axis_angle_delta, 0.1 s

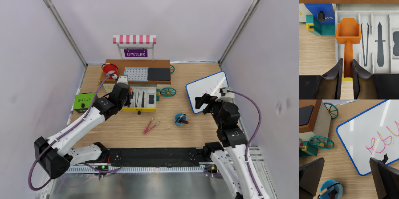R 253 -274 225, 97 7 -24, 0 -96 -27, 87. L 294 159 194, 79 -6 -61, -6 -100 2, 15. Camera -116 13 863, 51 2 -86, -1 -100 -2

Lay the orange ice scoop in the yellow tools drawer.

right position: 0.0 0.0 0.0; rotation: -0.03 -1.00 0.05 0.1
left position: 0.0 0.0 -0.8; rotation: 0.87 0.40 -0.29 0.3; gripper: 0.0
